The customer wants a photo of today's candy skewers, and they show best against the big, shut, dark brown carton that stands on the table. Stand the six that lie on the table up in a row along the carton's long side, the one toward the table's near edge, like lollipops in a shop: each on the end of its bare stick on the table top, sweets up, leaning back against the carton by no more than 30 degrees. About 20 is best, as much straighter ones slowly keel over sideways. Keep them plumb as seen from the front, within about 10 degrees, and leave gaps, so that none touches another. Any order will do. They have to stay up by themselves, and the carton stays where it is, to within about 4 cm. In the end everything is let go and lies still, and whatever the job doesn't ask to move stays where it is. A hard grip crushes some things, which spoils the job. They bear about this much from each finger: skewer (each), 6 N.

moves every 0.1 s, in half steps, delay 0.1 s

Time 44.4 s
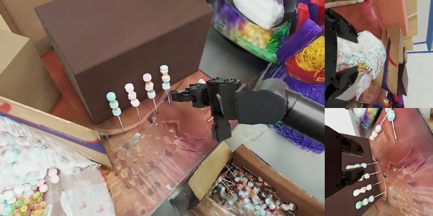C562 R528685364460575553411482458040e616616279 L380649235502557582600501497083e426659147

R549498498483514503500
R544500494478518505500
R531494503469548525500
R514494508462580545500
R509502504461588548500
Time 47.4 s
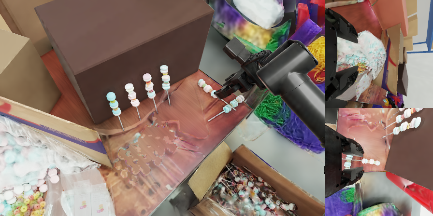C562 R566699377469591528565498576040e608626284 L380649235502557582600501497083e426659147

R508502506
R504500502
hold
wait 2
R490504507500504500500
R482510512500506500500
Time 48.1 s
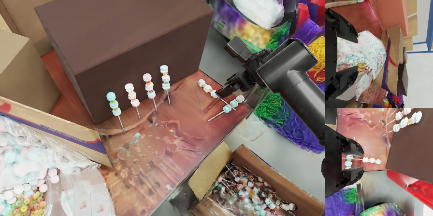C562 R567700378470591528567499574040e607627286 L380649235502557582600501497083e426659147

R468518518499510502500
R465526524499512502500
R463530525499510502500
R468532527500508500500
R479530521
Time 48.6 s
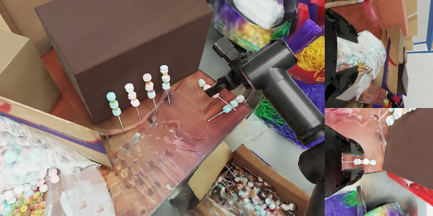C562 R559707382472591529573500569040e598632290 L380649235502557582600501497083e426659147

R485528515
R496518509500502500492
R497512503500500500492
R501506503500500500487
R500504500500500500491
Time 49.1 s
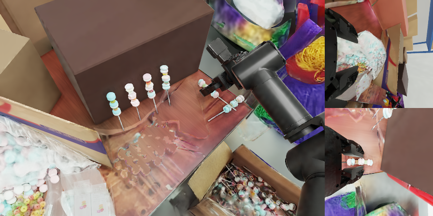C562 R556712385472591530574500567033e593634292 L380649235502557582600501497083e426659147

R500502500500500500494
hold
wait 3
R499492502
R500486500
R497468501506500505500
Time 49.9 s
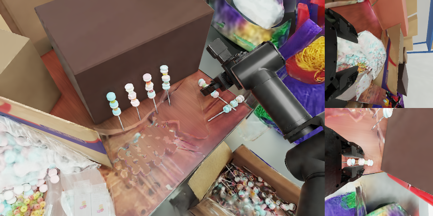C562 R556712385472591529574501568027e594634292 L380649235502557582600501497083e426659147

R497454503511502509500
R492446503522504514500
R478444501528504521500
R471448496531502525500
R466448498531504523500
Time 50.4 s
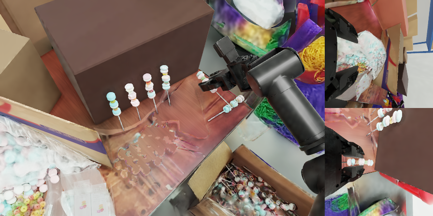C562 R551700386461581545575499566027e603637283 L380649235502557582600501497083e426659147

R463452494531504523500
R459450493531502525500e521546435
R462456492531504525500e509550436
R459456493531504525500
R460458491529504524500
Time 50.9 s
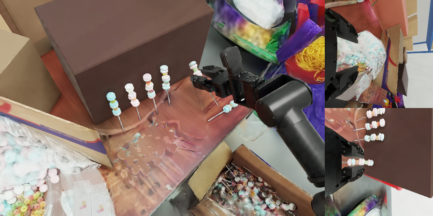C562 R541687385449554567578498562027e609647268 L380649235502557582600501497083e426659147

R459458493531504525500
R459468493531504525500
R466480493527504523500
R478492495515502515500
R483504499518502514500
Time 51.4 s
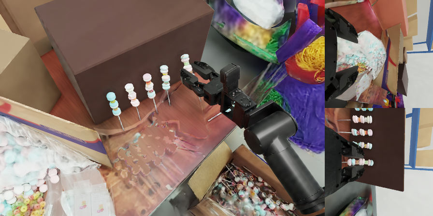C562 R532678384443523579581498559027e605659256 L380649235502557582600501497083e426659147

R480502504525502518500
R481518498513502515500
R491514505515502515500
R493502510524502520500
R495518506516504514500
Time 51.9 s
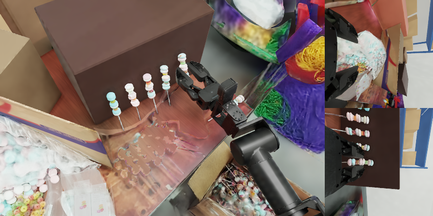C562 R528677385443499582582499557027e595667252 L380649235502557582600501497083e426659147

R498518505512504512500
R497508507516502514500
R496514505511502509500
R499512506
R500506504
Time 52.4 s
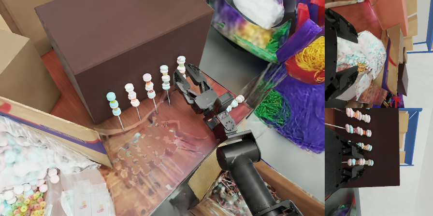C562 R527680386445483582583501555027e584672254 L380649235502557582600501497083e426659147

R499504502
hold
hold
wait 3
R498500499500500500508
R498500499500500500508
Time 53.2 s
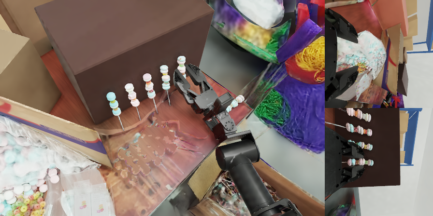C562 R527681387446483582583501555028e583672254 L380649235502557582600501497083e426659147

R498500499500500500506
hold
hold
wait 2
R508500488500500500507
R516500479500500500507
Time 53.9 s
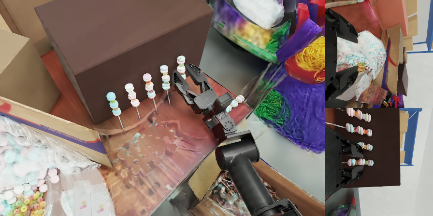C562 R527681386445483582583501556035e584672254 L380649235502557582600501497083e426659147

R528502467498494490505
R536498459497488481500
R532496468497484472500
R521500479495482467500
R519496497495480467500
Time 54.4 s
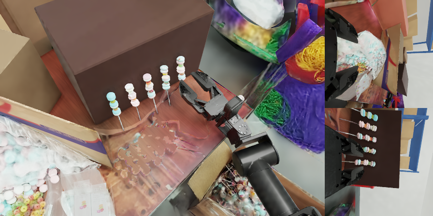C562 R532682378436494577577491563040e596667249 L380649235502557582600501497083e426659147

R519496506495480467500
R526494511495480467500
R529494509497480468500
R536494503496482470500
R540500498495482467500
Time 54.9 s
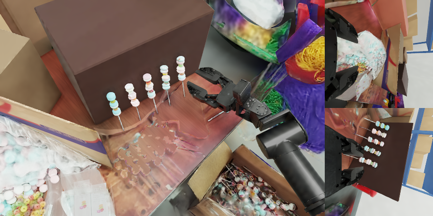C562 R537682378425519563558474577040e609654256 L380649235502557582600501497083e426659147

R541498496495480467500
R539500496495480467500
R543508497495482467500
R542514495495482467500
R542516495493482466500
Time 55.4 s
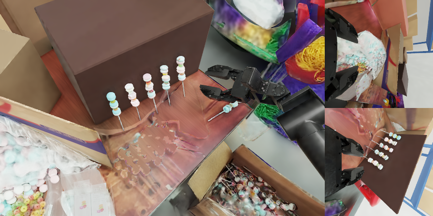C562 R547684376424545547533464587040e617641263 L380649235502557582600501497083e426659147

R540516494493480466500
R541516496495480467500e497478527
R541516496495482467500e493484525
R540512498496482470500
R540510498496482470500
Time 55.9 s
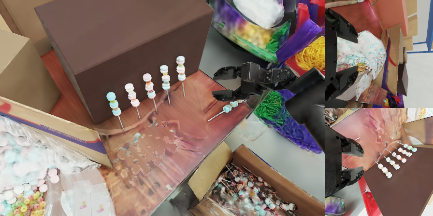C562 R557690373434569530504463593040e617634270 L380649235502557582600501497083e426659147

R541514496494482469500
R541512496495480467500
R541512496495482467500
R537512497494482469500
R536514494493480471500
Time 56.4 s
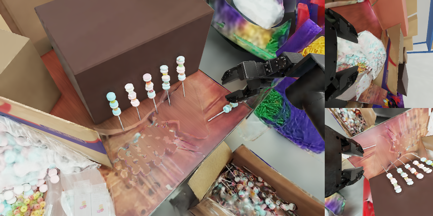C562 R568694371455588516477471593040e613631277 L380649235502557582600501497083e426659147

R537514497496480470500
R537514497495482472500
R528512495495486476500
R523508497497490481500
R519506497497490483500
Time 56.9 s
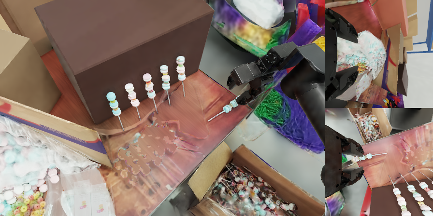C562 R576698369477597506457484589040e609630282 L380649235502557582600501497083e426659147

R516506498496490485500
R513504499497492488500
R515504500498492486500
R512504499498494490500
R509502500498490486500
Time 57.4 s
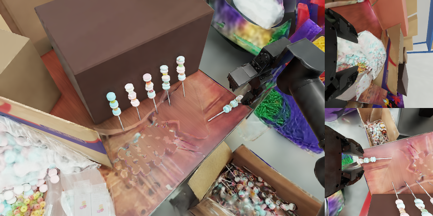C562 R580700369489599502448492585040e606630285 L380649235502557582600501497083e426659147

R516502498495486476500
R503500499498492486500
hold
hold
R506500501
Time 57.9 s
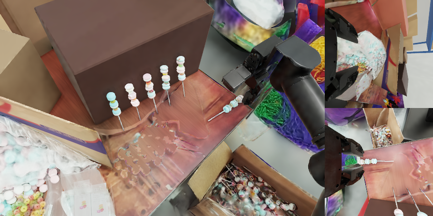C562 R581701369500600500442500581040e603630287 L380649235502557582600501497083e426659147

R506500501
R504500500
hold
hold
hold
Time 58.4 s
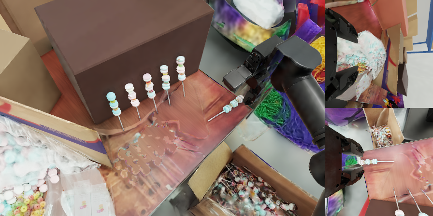C562 R582701369500600500442500582040e603630287 L380649235502557582600501497083e426659147

hold
R498504499
R498510499
R495522498499498502500
R493534497
R492542494
R492542494
R494536495
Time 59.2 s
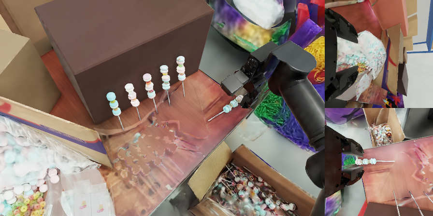C562 R581707369500600501442499581040e602632287 L380649235502557582600501497083e426659147

R495532496
R496524498500498500491
R496516498500498500491
R496508498498500499486
R496504498498500499490
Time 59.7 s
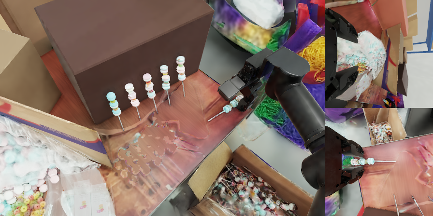C562 R581713368500600500441500581033e601633287 L380649235502557582600501497083e426659147

R496502498499498502494
hold
hold
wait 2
R497496501503498499500
R497492501504496500500
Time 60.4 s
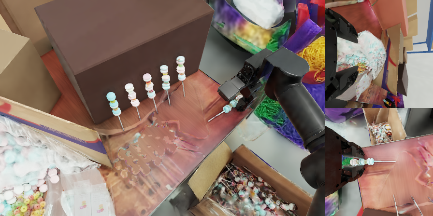C562 R581713368500600500441500580026e601633287 L380649235502557582600501497083e426659147

R492482507514488498500
R491470511522480495500
R478468514527474494500
R473470516528474495500
R470470517527474494500
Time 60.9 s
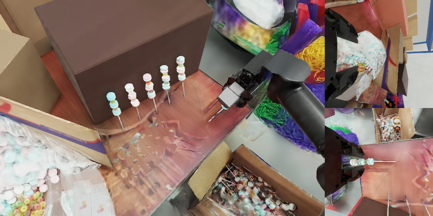C562 R577708371501598517429489570026e608631283 L380649235502557582600501497083e426659147

R468470517527474494500
R466470518526474496500
R470470517526474496500
R469470519527474494500
R468470517527474494500
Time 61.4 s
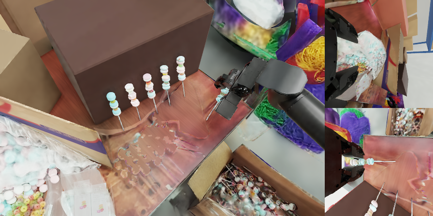C562 R569700376499591541415478547026e613627279 L380649235502557582600501497083e426659147

R467470516528474495500
R470470517527476494500
R467470516527474494500
R468470517527474494500
R469474515527476494500
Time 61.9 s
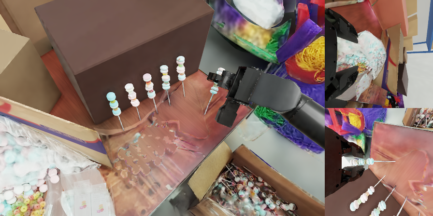C562 R561692382490578562406473519026e617623276 L380649235502557582600501497083e426659147

R469476515526476496500
R467480514524474495500
R471478516525474494500
R469480515527476494500
R471480516527476494500
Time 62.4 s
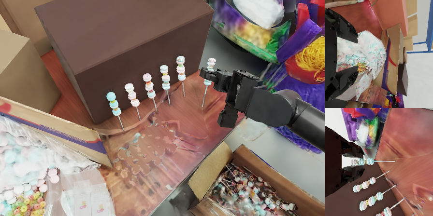C562 R553685387477561576403476490026e619622274 L380649235502557582600501497083e426659147

R470484513524474495500
R471484516524476495500
R476492520527476494500
R477498518524478495500
R491506509512488497500
